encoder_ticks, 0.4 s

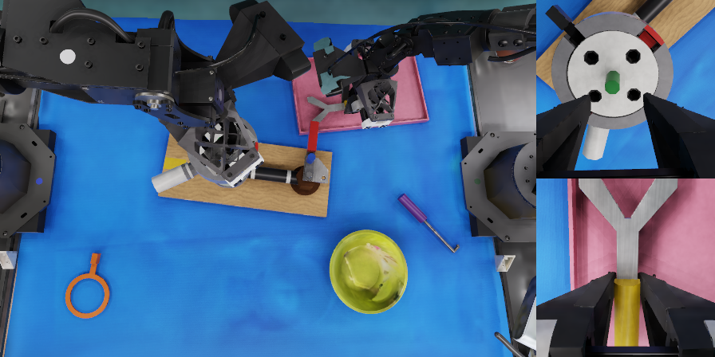R joints -32 8 38 16 38 -54, 154 -164 29, -5 21 -98, 98 18 -1, 15. L joints 0 6 -3 6 80 -41, 19 56 227, 10 -12 -99, -77 -64 -1, 34. Camera -129 7 668, 21 -3 -98, 1 -100 3
1680,2135,2479,2235,2480,1428,15,2046,2111,2019,2117,2954,1583,34

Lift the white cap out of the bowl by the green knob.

1680,2135,2479,2234,2480,1428,0,2053,2120,2066,2118,2919,1580,34
